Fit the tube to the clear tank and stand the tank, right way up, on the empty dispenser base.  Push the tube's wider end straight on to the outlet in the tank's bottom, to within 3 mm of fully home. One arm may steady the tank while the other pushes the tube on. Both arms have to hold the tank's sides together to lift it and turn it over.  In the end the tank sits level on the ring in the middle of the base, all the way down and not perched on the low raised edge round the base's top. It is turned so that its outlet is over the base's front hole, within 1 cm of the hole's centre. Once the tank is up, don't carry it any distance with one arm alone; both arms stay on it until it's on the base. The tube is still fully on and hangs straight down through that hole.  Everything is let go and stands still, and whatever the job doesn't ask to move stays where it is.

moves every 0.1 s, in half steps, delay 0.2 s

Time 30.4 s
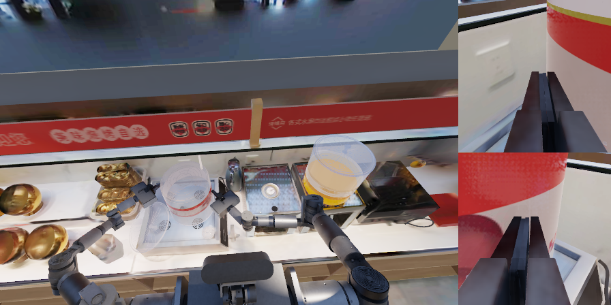C546 R468764420438514577578495563000e594733358 L390765437570516570570506428000e327717312

R498506496 L506506500
hold
hold
hold
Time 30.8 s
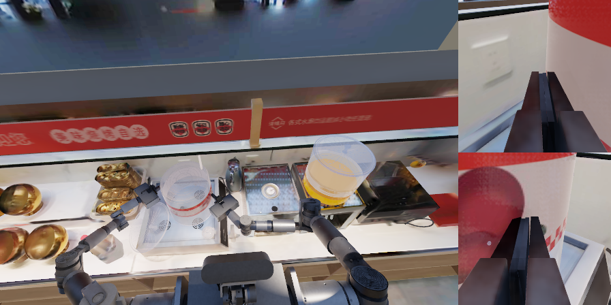C546 R467767418439514578578497562000e592737355 L392768439570514570571503429000e330721313

R499502486 L506500494
R497502472 L515500491
R496502468 L519500487500502498500
R498502468 L519500485500504498500
R495502482 L515502491
R490502497 L510500497
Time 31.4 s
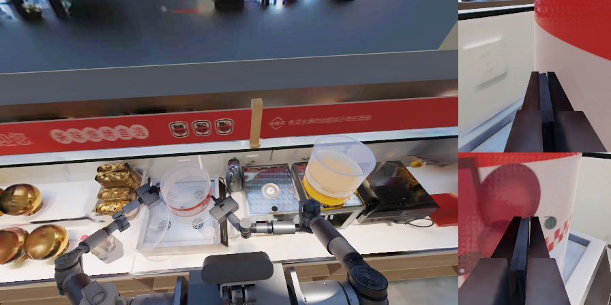C546 R467767414440514578579498561000e592738354 L395768437571514570570503429000e329721312

R490500501 L508500496
R494500502 L508500496
R494500502 L506500496
R496500502 L506500496
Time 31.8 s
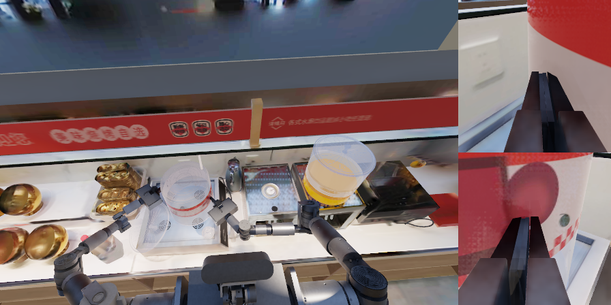C546 R466768412439514578579498562000e591739354 L396768436570514570570503429000e329721312

L506500498
L506500498
L504500498
L504500498
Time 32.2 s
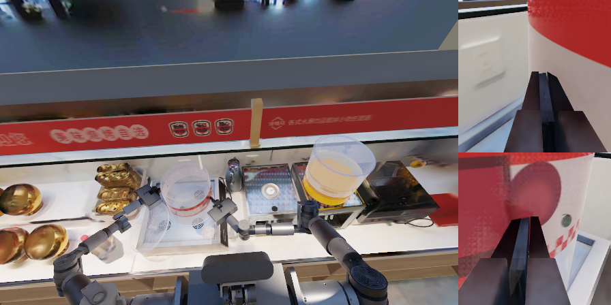C546 R465768412439514578579498561000e590739354 L396768436570514570571503429000e329721311

L506498498
L504500498
L504500498
L506500498
L504500498
R498500500 L504500498
L506500498
L506500498
L504500498
R496500500 L506500498
R494500500 L508500498
R496492500 L506492498
R496484498 L506484496500504500500
R498470496502498498500 L508468492502508500500
R502460492504496498500 L509458488504508500500
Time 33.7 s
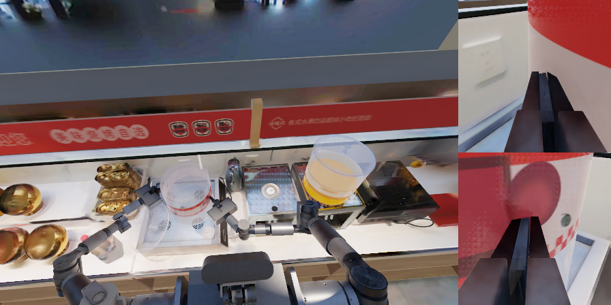C546 R465768413440515579579498561000e590738354 L395768436570514570571502430000e328721311

R505448488510494499500 L511448481510510499500
R507444482514492497500 L514446471514512497500
R511446477518490493500 L514450463516514495500
R513446475520488493500 L516452459518516495500
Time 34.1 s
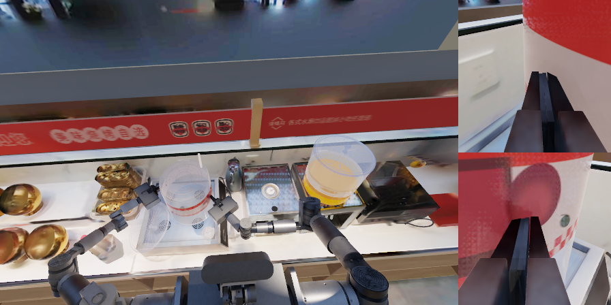C546 R467761411438513578578494563000e592735357 L396760433574511567567505426000e327718310

R513450475520488493500 L516456459520516497500
R513454477520490493500 L516458461522516499500
R511460477520490495500 L516464465522518499500
R511464477522490493500 L516468467522518499500
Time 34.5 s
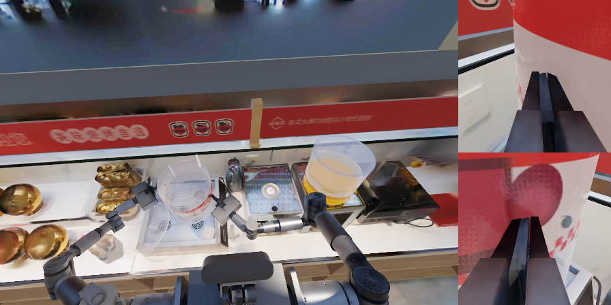C546 R469751406433506574572481567000e598729360 L399749425581500559559515420000e325717308

R511468479522490493500e521466513 L518472471522516501500
R511468481522490493500e519464513 L518472471522516501500
R511466481522490491500 L517470473524516501500
R511466481522490491500 L517470473524514503500
